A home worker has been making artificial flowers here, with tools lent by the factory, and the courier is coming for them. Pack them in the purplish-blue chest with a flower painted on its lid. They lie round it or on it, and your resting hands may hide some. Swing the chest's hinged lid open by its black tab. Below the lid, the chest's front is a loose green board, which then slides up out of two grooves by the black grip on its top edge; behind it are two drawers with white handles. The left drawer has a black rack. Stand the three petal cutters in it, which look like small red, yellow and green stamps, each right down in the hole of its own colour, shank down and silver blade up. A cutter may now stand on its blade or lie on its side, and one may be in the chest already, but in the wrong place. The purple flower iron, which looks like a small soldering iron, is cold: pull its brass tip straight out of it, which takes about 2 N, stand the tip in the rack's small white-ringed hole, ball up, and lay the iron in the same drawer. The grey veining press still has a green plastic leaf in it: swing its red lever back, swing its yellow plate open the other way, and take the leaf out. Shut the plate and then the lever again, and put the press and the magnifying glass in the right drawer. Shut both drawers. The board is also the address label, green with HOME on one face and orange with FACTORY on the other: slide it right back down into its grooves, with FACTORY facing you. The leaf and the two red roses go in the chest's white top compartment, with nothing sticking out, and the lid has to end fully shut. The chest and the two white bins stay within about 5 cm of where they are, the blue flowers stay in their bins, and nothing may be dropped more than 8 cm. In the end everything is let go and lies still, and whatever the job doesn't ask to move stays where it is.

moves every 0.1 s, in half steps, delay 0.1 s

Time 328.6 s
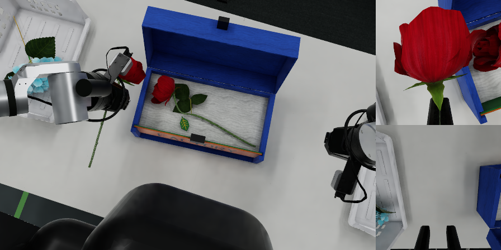C578 R587716280500600500404500529023e595649215 L447730319520594527582499442003e383638280

L521424466503534501498
L521424466501534502498
L521424466500536500498
L522422470502536499498
L525420471504536499498
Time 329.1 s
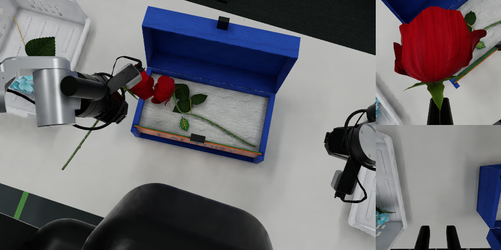C578 R587716280500600500404500529023e595649215 L452712308527595518558499419003e380626280

L527418473503536497498
L517448486504520499498
L506478505
L502494506
L502494506
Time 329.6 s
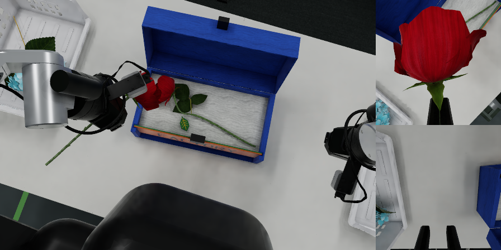C578 R587716280500600500404500529023e595649215 L455702304530594515545500411003e378619279

L504494505
L504494505
L501496504
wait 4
L505502503e503504503
L516510512499504498498e510514512
L531520524499508496498e522528522
